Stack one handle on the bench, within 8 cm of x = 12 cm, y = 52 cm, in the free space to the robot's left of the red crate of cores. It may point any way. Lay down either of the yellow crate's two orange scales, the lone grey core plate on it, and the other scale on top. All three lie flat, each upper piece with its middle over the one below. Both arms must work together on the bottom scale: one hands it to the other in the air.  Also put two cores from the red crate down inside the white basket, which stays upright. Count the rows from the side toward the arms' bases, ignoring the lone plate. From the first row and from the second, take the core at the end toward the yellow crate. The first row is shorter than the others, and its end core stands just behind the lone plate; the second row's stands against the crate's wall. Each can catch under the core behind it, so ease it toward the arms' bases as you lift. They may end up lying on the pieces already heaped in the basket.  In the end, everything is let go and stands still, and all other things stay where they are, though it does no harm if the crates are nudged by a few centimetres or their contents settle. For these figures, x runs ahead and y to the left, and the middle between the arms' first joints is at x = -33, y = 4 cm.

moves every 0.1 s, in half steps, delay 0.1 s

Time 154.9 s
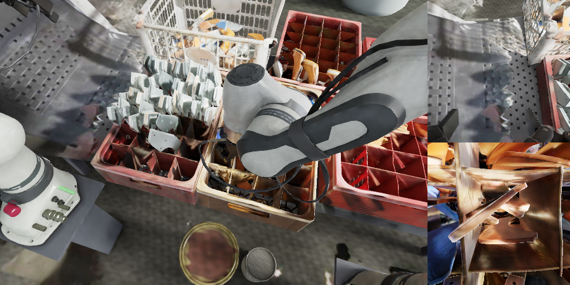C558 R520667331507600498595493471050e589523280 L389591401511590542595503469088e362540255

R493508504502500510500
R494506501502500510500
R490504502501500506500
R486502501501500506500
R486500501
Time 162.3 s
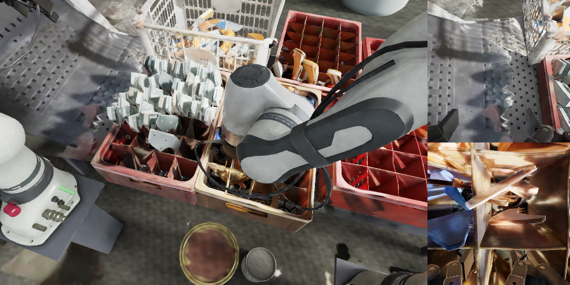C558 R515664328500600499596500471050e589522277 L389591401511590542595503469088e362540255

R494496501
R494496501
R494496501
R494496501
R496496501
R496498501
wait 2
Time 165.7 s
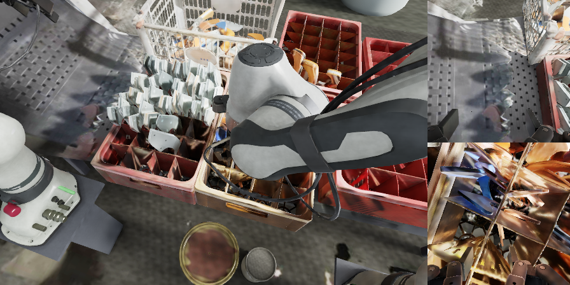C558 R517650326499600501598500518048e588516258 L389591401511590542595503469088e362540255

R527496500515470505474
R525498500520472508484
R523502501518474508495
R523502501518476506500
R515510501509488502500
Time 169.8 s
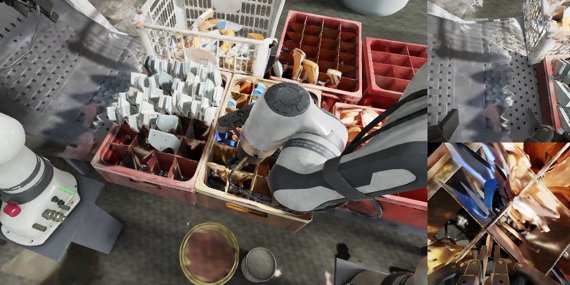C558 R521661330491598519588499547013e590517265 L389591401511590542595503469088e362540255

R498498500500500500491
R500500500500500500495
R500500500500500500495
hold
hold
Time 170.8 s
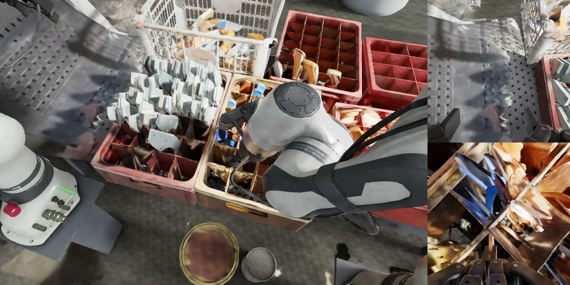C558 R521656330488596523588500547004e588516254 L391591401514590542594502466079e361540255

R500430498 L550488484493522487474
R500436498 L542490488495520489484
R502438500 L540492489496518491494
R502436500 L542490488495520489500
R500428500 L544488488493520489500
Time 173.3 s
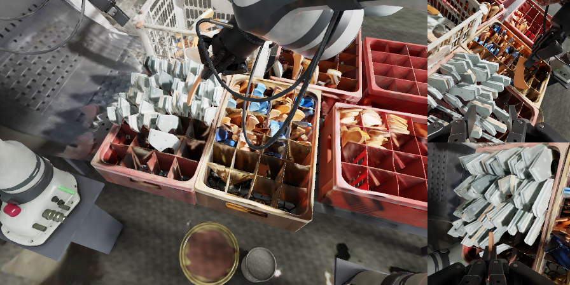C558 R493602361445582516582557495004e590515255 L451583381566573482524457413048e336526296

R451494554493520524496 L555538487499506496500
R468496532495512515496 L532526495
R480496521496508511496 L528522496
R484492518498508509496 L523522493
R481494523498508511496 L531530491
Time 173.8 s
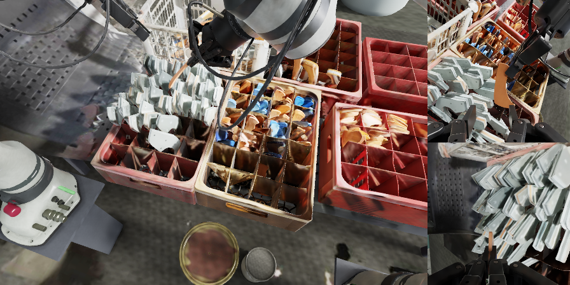C558 R485601371435573520571568481004e589517265 L461590378567571479520456412048e339523302

R485500516497506507496 L524520497
R493498506 L516514498
R498496500 L512512497
L514516497
L514512499
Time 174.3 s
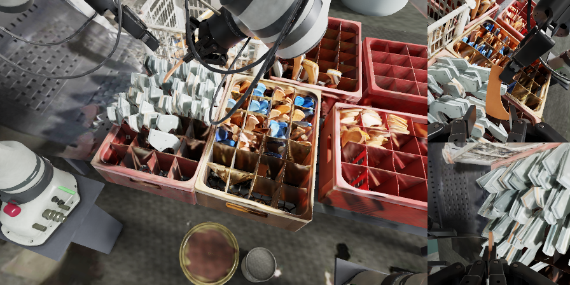C558 R482601373433571521567571478004e589518268 L466595377567571479520456412048e342521305

L512510499
L512512499
L512514497
L510510500
L504502501
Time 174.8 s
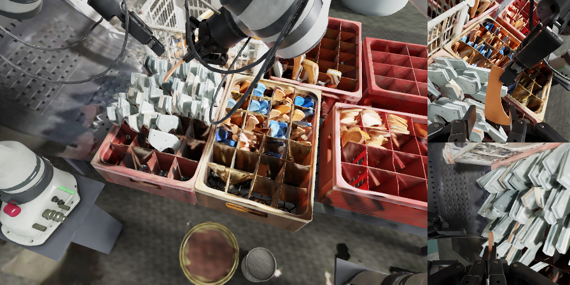C558 R482600373433571521567571478004e589518268 L468598376567571479520456412048e344520307

hold
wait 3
L514514499503506497500
L528526498507510496500
L526524498505506497500
L522516499504502499500
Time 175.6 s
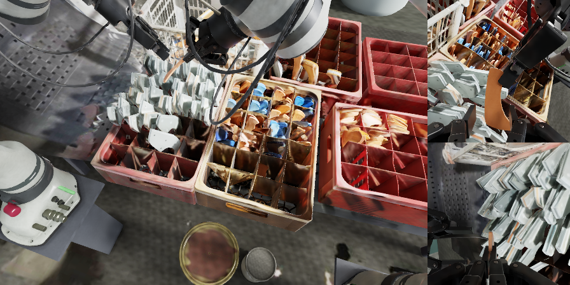C558 R482600373433571521567570478004e589518268 L472601375567571479515459410048e346519309

L516510498503504497500
L514512499
L514516499
L512510499
L512510497
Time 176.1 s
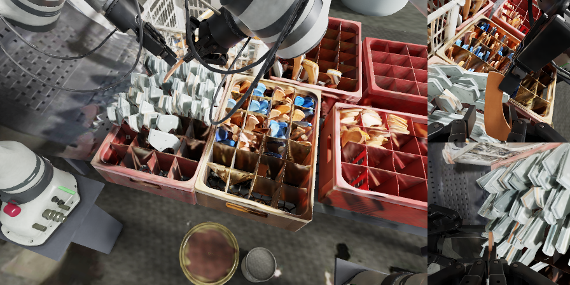C558 R482600373433571521567570478004e589518268 L475604375567571479513460409048e349518312

L512512499
L510510498
L512510497
L510510498
L506506501
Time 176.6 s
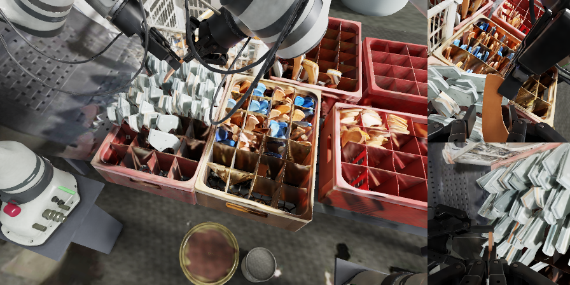C558 R482600373433571521567570478004e589518268 L478607374567571479513460409048e351517314

hold
L500500502502500500460
L500500500500500500460
L500500500500500500460
L500500500500500500465
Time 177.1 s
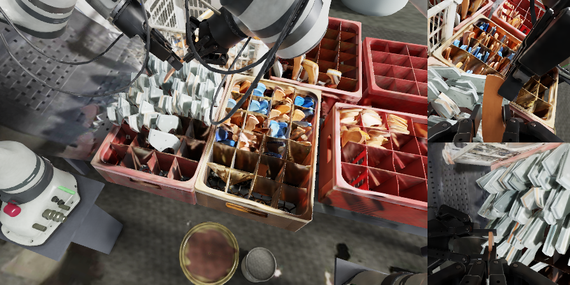C558 R483601373433571521568570478004e589518268 L478607374568571479513460409032e352517314

L498502502502500500469
L498502502502500500469
L498502502500500500469
hold
R498500500500498500528
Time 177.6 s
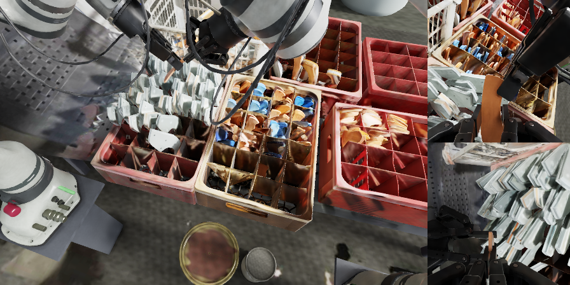C558 R483601373433571521568570478004e589518268 L478607374568571478513460409030e352517314

R498500500500498500528
R498500502500500500526
R503504503502502500516
R524482497502502500506 L493502504501498504490
R542462488 L485502507501498506490
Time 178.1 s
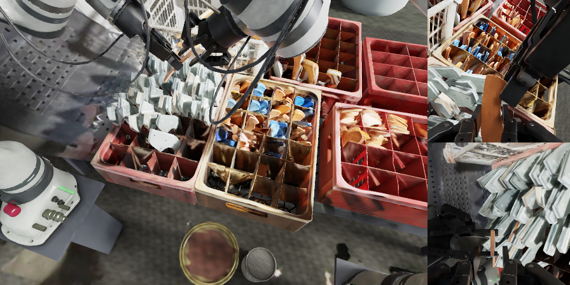C558 R482600373433571521568571478033e589518268 L478607374568570478513460409030e352517315

R555446481 L479502507501496506490
R533462472492508494500 L460502513501492512490
R511480469487518487500 L439504520500488518490
R501486469488518484500 L436504523501488520490
R485498471488522484500 L439504520500490518490
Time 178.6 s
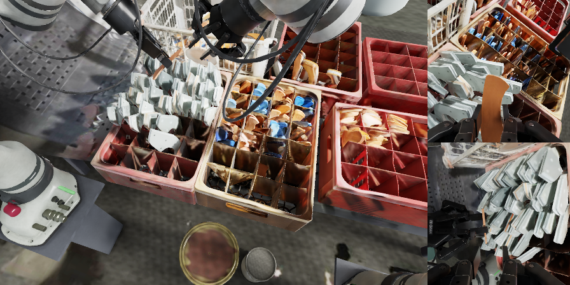C558 R490590367438576522569565469032e590515255 L469608379561578484523463410030e350517310

R471518474483526481500 L439508522500488518490
R455526473483528479500 L434506525501486520490
R455518475485526479500 L434504523501488520490
R462518476483526479500 L435506521501488520490
R459518474483528479500 L434506525501488520490
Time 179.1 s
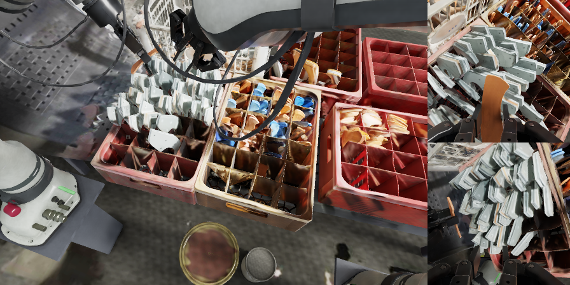C558 R481594358457588522569547445032e588516257 L453611385548587490539468413030e350518302

R455518475483528481500 L434504525501488520490
R455520473483526479500 L436504523501486520490
R455518473483526479500 L436506525503486520490
R455518473483526479500 L436508525503488522490
R455518473483526481500 L436512525501488520490
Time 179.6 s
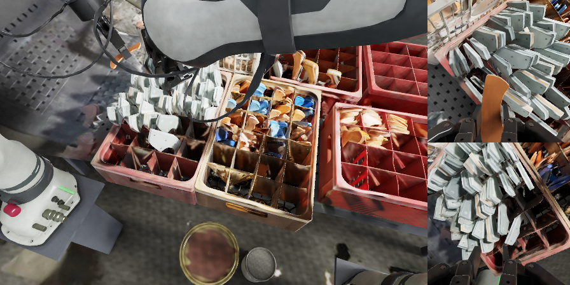C558 R471599350479597515559524423032e583521271 L436613393533594496554478419030e353518298

R453520472481526482500 L438516526501488520490
R458530477483524481500 L441526530500488518490
R460542478486522483500 L445528529500490518490
R470556484491516488500 L451536530500490516490
R477562489492510492500 L455540529501490514490
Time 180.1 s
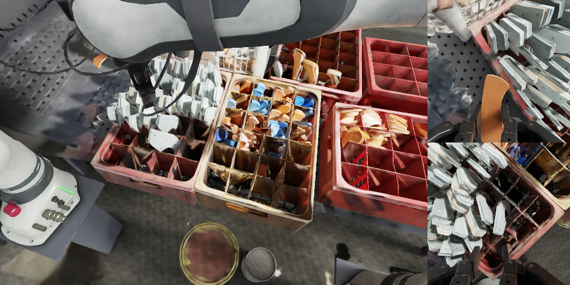C558 R461607342497600503543504410032e572531284 L421619399517598498564487424030e358517299

R489566496495506495500 L461550527501492512490
R490568500 L465554526500494510490
R494566501 L471558527502496508490
R496564499 L477558526501496506490
R498538500 L479560523501496504490
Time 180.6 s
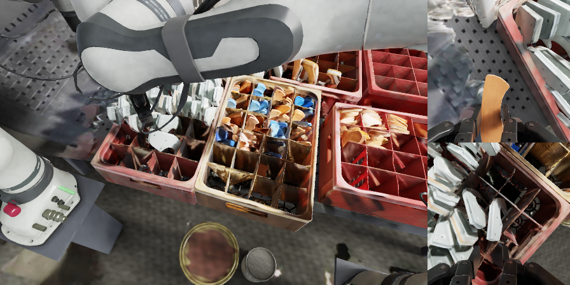C558 R459623341500600500539500408032e567537288 L412632406508600499569494428030e365514307

R496514501 L481562525501498504490
L483564524501498504490
L483564522501496504490
R498504498 L483560522501496504490
R498504500 L483560524
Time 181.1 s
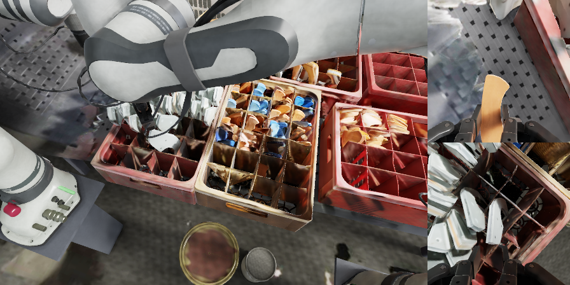C558 R458625341500600500539500408032e567537289 L407648412504600500572497430030e373514321

R498504500 L485562524501498504490
R498504500 L485564524
R498504500 L487562524501498504490
L485558524500496502490
L491534514
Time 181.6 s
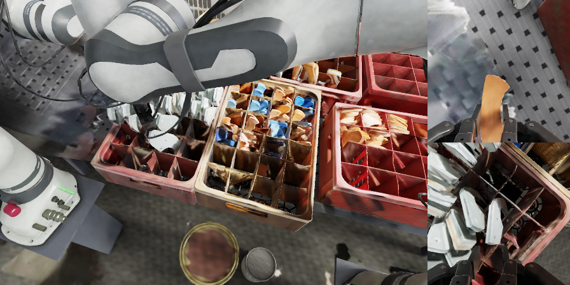C558 R458626341500600500539500408032e567538289 L403663417501600500573499431030e382516334

L496532509
L499530504500500500490
L499534504
L501530504
L503520503
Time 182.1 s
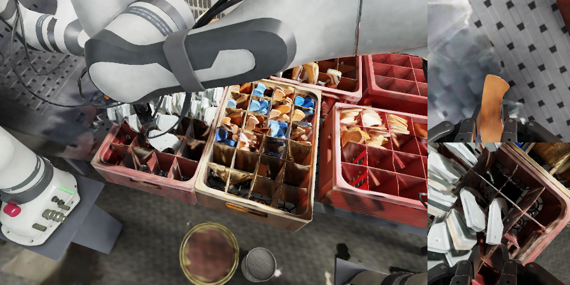C558 R458626341500600500539500408032e566538289 L401673419500600500573500432030e388520344

L500520500
L502520502
L502512502
L500510502
L500510502
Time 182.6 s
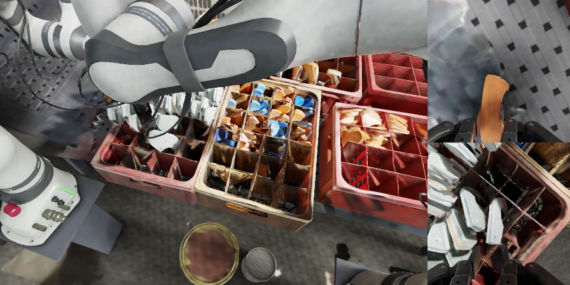C558 R458626341500600500539500408032e566538289 L401678419500600500573500432030e390522348

L502512502
L502512502
L500510500
L500504500
hold
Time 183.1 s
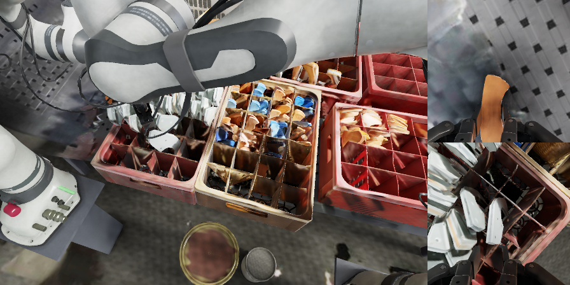C558 R458626341500600500539500408032e566538289 L401680419500600500573500432030e391523350

hold
hold
L502500502500500500514
L502500500500500500514
L502500500500500500514
L500500500500500500507
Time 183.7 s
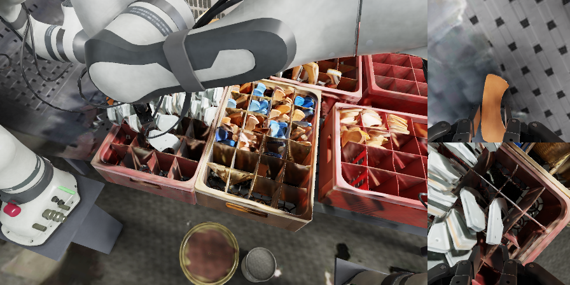C558 R458626341500600500539500408032e566538289 L401680419500600500573500432040e390523349

L500484500
L500466500
L499442494
L495434489
L494418483
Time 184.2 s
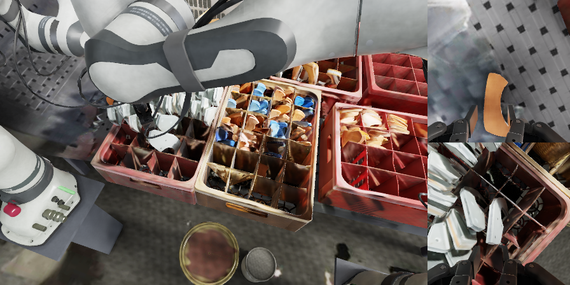C558 R458626341500600500539500408032e566538289 L402674420500600501573500432044e388521345

L492406481
L494412483
L493432485
L496474491
L499494496
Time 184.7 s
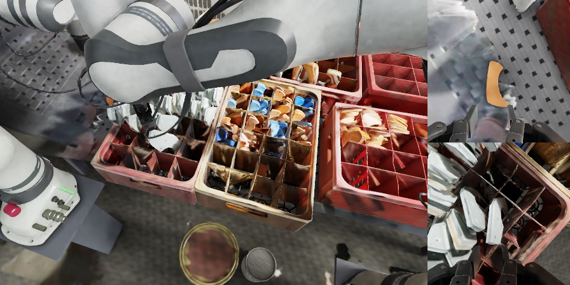C558 R458626341500600500539500408032e566538289 L401654416500600500573500432044e376514327

hold
hold
hold
hold
R502506500500502500500
R502512500
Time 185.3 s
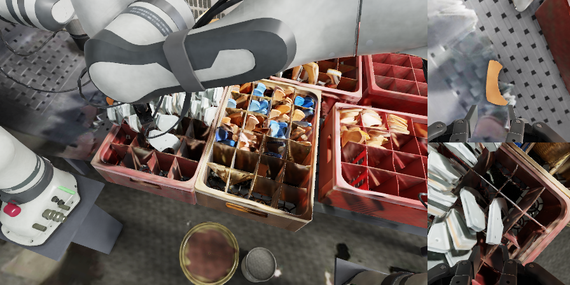C558 R458626341500600500539500408032e566538289 L401653416500600500573500432044e376514326

R502514500
R500512500
R502512502
R502512502
R502514502
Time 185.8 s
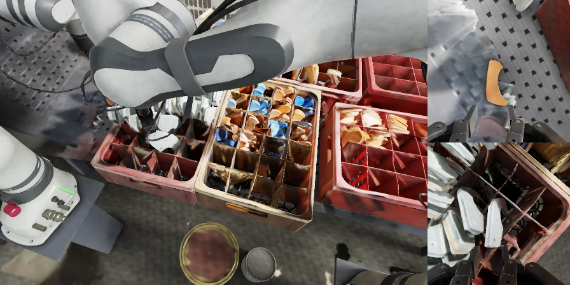C558 R458629341500600499539500408032e566538290 L400653416500600500573500432044e376514326

R502512500
R502512500
R502512502
R502514502
R500512502
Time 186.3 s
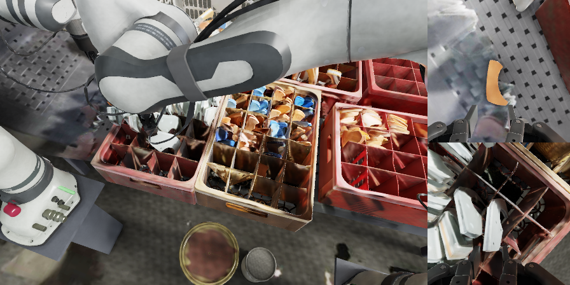C558 R459632341500600499539500408032e566539290 L401653416500600500573500432044e376514326

R500512502
R500512502
R500512500
R500514500
R502514500
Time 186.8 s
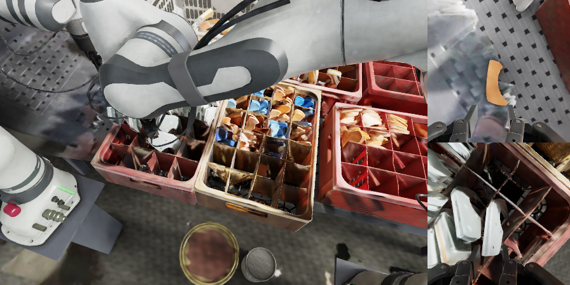C558 R459635341500600499539499408032e566539291 L401653416500600500573500432044e376514326

R502510502
R502508500
R502508498
R503514495
R503514497
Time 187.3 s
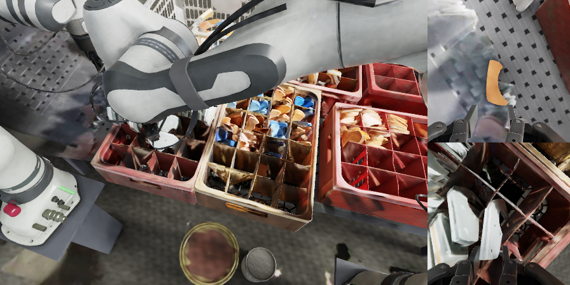C558 R459637340500600499539499408032e566540291 L400653416500600500573500432044e376514326

R503514497
R503512497
R502508498502502500468
R500504500502502500468
R500500502500500500472
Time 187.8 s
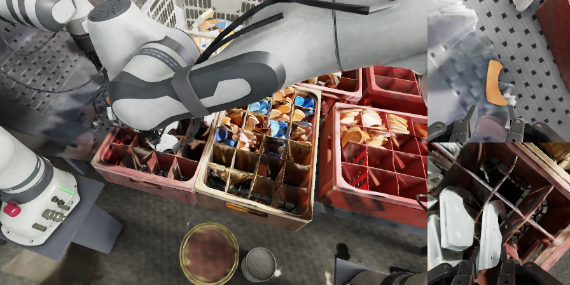C558 R459641339500600500538500408023e566540291 L401653416500600500573500432044e376514326

R502500502500500500482
R499498504500500500488
R499500504500500500488
R498500502502500500488
hold
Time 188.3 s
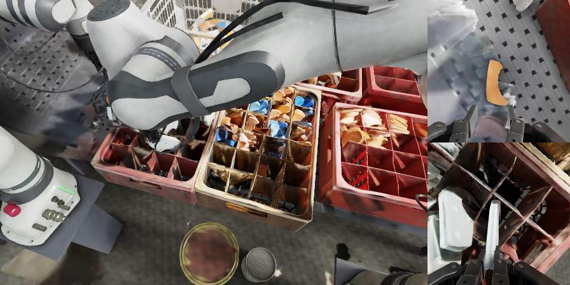C558 R460641339500600499538499408012e566540291 L401653416500600500573500432044e376514326

hold
hold
hold
R498484502
R498468502
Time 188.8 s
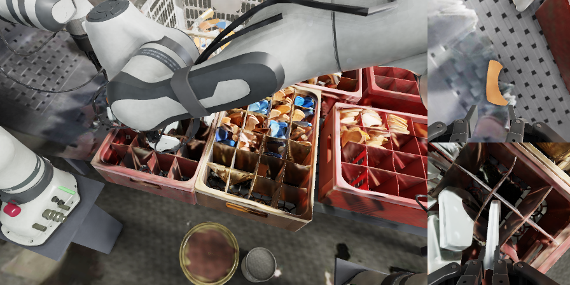C558 R459641339501600500538500408012e566540291 L401653416500600500573500432044e376514326

R498450502
R503444495
R505438495
R505430497
R505432495
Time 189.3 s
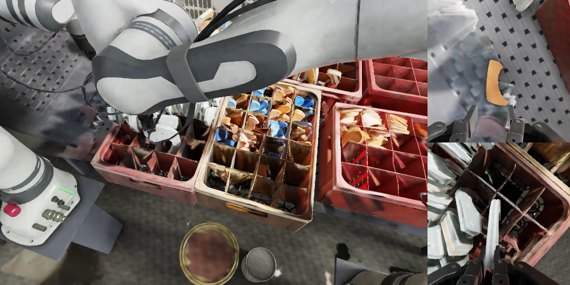C558 R459628340500600501538501407012e567537288 L401653416500600500573500432044e375514326

R505434495 L507486496501504496500
R503432495 L517474494501508494500
R503426497 L522464489502512489500
R505452495 L514478491501508494500
R505440493 L526462486503514487500
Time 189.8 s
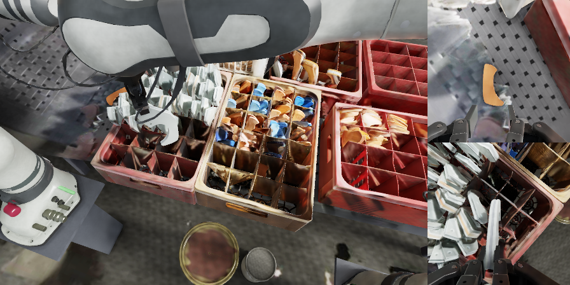C558 R459610340500600501538501407012e568534285 L404648415504600501569498428044e373514321

R503416495 L543438482504524481500
R505378495 L558412474506530472500
R507380494498498498490 L551414474504532472500
R512428508501490506490 L548432479505528476500
R521464520507484511490 L545438481504524481500
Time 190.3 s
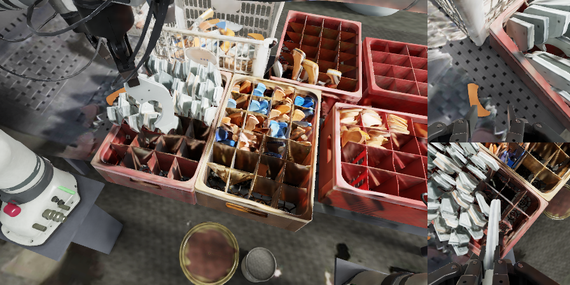C558 R459587340499600502539502408012e567533282 L415631411522598503550491414044e363514309

R527486520509484510490 L537446483502520483500
R530494514509484510490 L535446484502520481500
R525502513511482512490 L538444485504522481500
R529512520511482512490 L538446485504520483500
R529512518511482512490 L537444483502520483500
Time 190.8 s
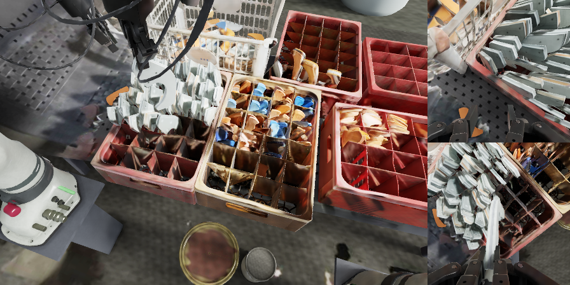C558 R465583347488599511552516416012e577525277 L425616408537593501530489405044e355517303

R524508515509480514490 L537442483502522481500
R526510517509482514490 L537444483502520481500
R529512518509482512490 L536444486504520483500
R526510517511480512490 L540444485504522483500
R526508517511482512490 L538444485502522483500
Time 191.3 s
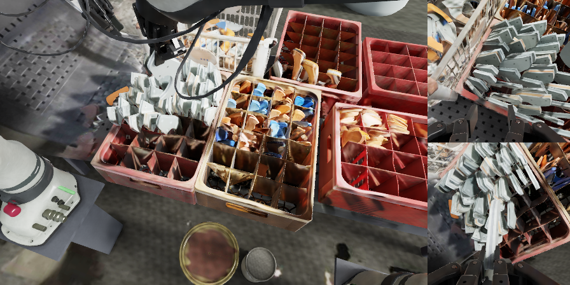C558 R470585352475595517561529426012e584519268 L434604405548588496513489401044e349519302

R526510517511482512490 L533444484502522483500
R524510517511482514490 L537442483504522481500
R525510519509482514490 L537442483504520481500
R530510522511480514490 L541450482502520483500
R530510522514476515490 L547452481502522483500
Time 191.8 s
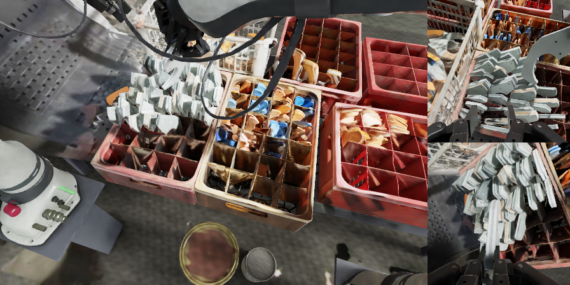C558 R477587359461589522567544441012e588516260 L444589401559580489492492401044e345520304

R524508515509484512490 L534468488501516487500
R524512515509482512490 L539486489501512487500
R523508521514474515490 L551498482503514487500
R538512532517474521490 L569512478503512487500
R537514528515474519490 L564528483503508493500
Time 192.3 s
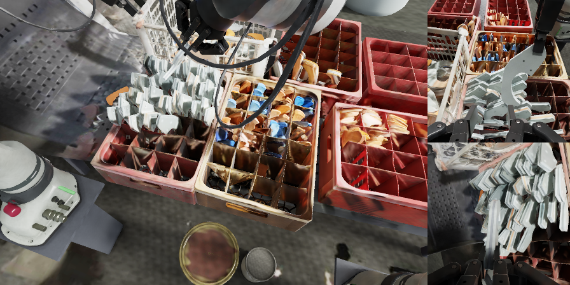C558 R484589367444580524570560463012e589515257 L457583396566573481475497403044e344520309

R514504509509484512490 L535522492501504496500
R507500505504490509490 L527518494
R505502503503490505490 L523520495
R510504506504490507490 L531530491
R507504505503492505490 L523522495
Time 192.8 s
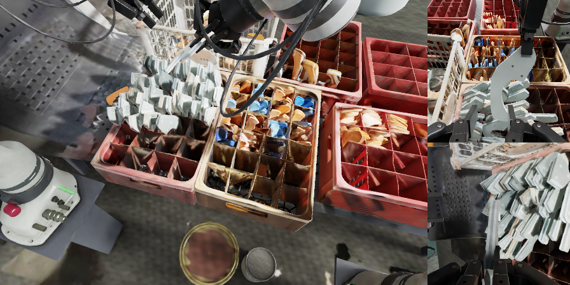C558 R489590371434572522568569476012e590515258 L466589393567572479473498404044e348518313

L516512496
R494500493 L511510495
R494500493 L515514494
R497500495 L514512497
R499500496 L512510497
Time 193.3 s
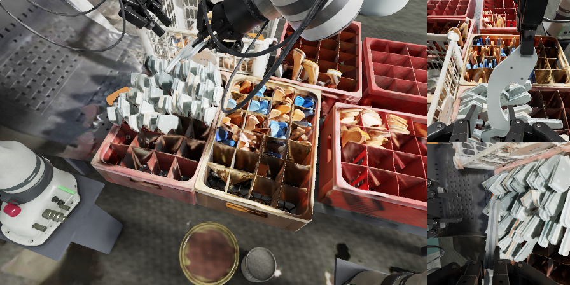C558 R490590371433571522567571479012e590515258 L470593392567572479473498404044e351517315

L510510498
L512510497
L510506498
L504502499
L500500500
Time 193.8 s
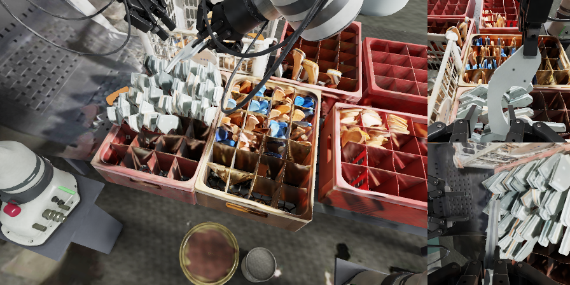C558 R490590371432571522567571479012e590515258 L472595391567572479473498404044e352517316

hold
hold
hold
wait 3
L513514495503504497500
L527528492507508496500
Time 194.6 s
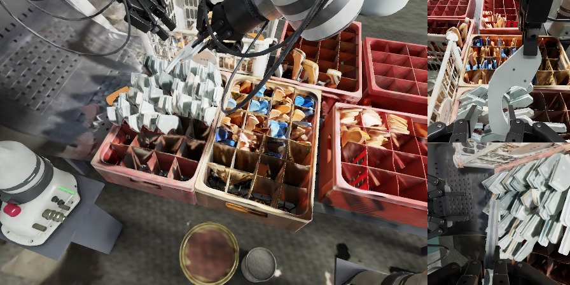C558 R490590371432571521567571479012e590515258 L472595391567571479472499404044e352517316

L523526495504506499500
L520520497504504499500
L516512498504504499500
L515516494
L516516498
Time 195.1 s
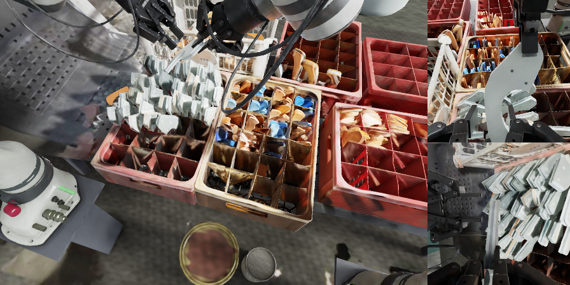C558 R490590371432571521567571479012e590515258 L477600389568571479468503405044e355516319

L514510499502502500500
L514510499
L514512499
L512512499
L510510500
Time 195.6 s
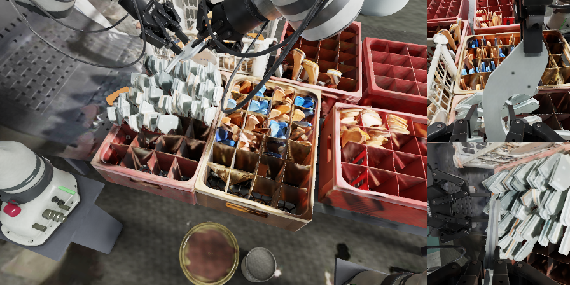C558 R490590371432571521567571479012e590515258 L480604388567571479467504406044e358515320

L510510500
L506506501
L504502501
L502500502500500500460
L502500502500500500460
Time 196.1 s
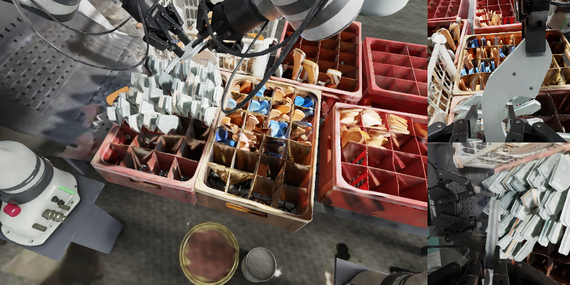C558 R490590371432571521567571479012e590515258 L482605388567571479467504406042e360515321

L500500502500500500460
L500500502500500500468
L500500502500500500468
L500500502500500500468
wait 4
R498500498498500500520
